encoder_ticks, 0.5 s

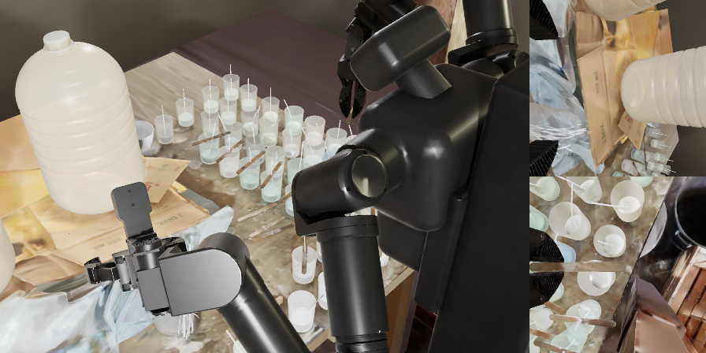R joints 32 -156 7 -107 134 14 -32, 412 -341 179, -1 3 -100, -92 -40 0, 10. L joints 38 27 83 -149 34 69 -66, 263 447 316, 76 -30 -57, -36 -93 0, 105. Camera -464 849 1114, 56 -55 -62, -71 -71 0
2413,270,2130,829,3569,2209,1682,10,2478,2361,2990,348,2435,2839,1298,105

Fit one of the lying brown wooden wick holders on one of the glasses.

2431,270,2139,836,3577,2211,1701,7,2478,2361,2990,348,2435,2839,1298,105
